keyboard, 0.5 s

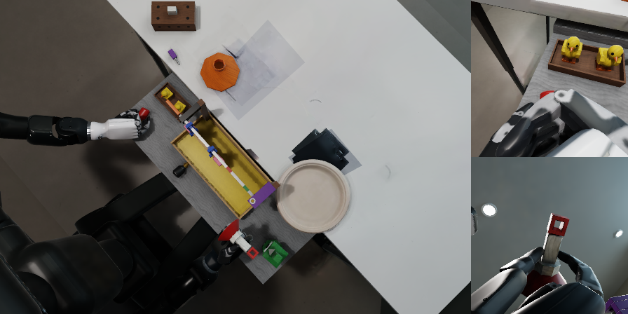R 13 898 -120, 16 -95 26, 85 27 46, 17, tips -10 89 177, -15 128 188, -23 87 125, -40 84 125, -57 84 116. L -300 1139 250, 36 68 64, 87 0 -49, 41, tips 21 91 170, 22 155 175, 26 104 118, 46 107 114, 62 108 107. Camera 1102, 0 100 10, 100 0 0

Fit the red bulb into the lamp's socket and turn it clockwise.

R> x17 L> d5 f4 w5 e1 l1 x8 index 0 -2 0
